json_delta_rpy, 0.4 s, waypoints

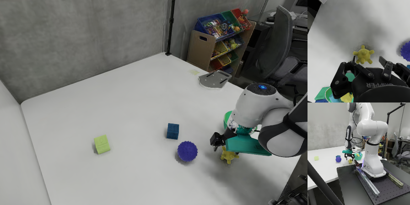R 458 74 37, 0 -1 -100, 61 79 0, 88. Camera 286 531 643, 65 -36 -66, -48 -88 1

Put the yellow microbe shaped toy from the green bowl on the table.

{"arm": {"position": {"x": -1.7, "y": -0.3, "z": 102.9}, "rotation": {"roll": 0.0, "pitch": 0.3, "yaw": 0.1}}}
